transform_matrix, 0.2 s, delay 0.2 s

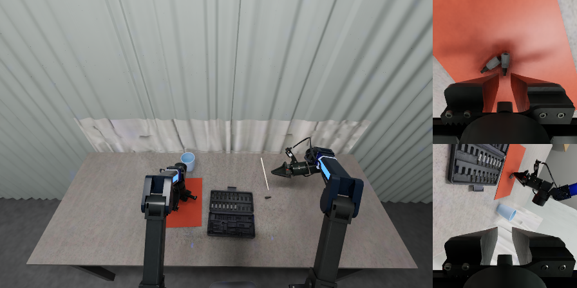R 458 -219 235, 17 87 -47, -30 50 82, 21. L 443 225 30, -1 0 -100, -45 -89 1, 16. Camera -56 67 1016, 67 -2 -74, -3 -100 0
right matrix: -0.940 -0.296 0.171 0.458 0.001 0.497 0.867 -0.219 -0.342 0.815 -0.467 0.235; gripper: 0.021
left matrix: 0.892 -0.452 -0.010 0.443 -0.452 -0.892 -0.005 0.225 -0.007 0.009 -1.000 0.030; gripper: 0.016

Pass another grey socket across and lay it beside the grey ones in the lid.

right matrix: -0.940 -0.296 0.171 0.458 0.001 0.498 0.867 -0.219 -0.342 0.815 -0.468 0.235; gripper: 0.022
left matrix: 0.891 -0.454 -0.002 0.444 -0.454 -0.891 -0.009 0.225 0.002 0.009 -1.000 0.014
